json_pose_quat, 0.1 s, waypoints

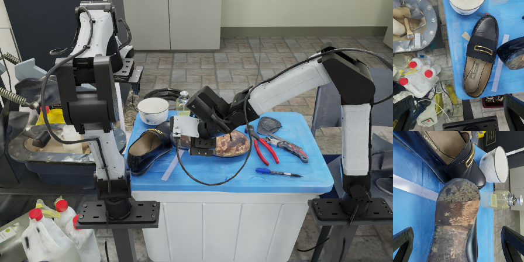R 208 114 116, 64 43 -64, 71 -2 70, 94. L 243 317 252, 32 -5 -95, -15 -99 0, 97. Camera -613 120 702, 82 -2 -57, -2 -100 0
{"right": {"position": [0.208, 0.114, 0.116], "rotation": [0.116, 0.586, 0.690, 0.408], "gripper": 0.094}, "left": {"position": [0.243, 0.317, 0.252], "rotation": [0.014, 0.983, -0.076, 0.165], "gripper": 0.097}}

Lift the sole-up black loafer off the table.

{"right": {"position": [0.209, 0.114, 0.114], "rotation": [0.119, 0.585, 0.690, 0.408], "gripper": 0.095}, "left": {"position": [0.244, 0.317, 0.252], "rotation": [0.013, 0.983, -0.076, 0.166], "gripper": 0.098}}
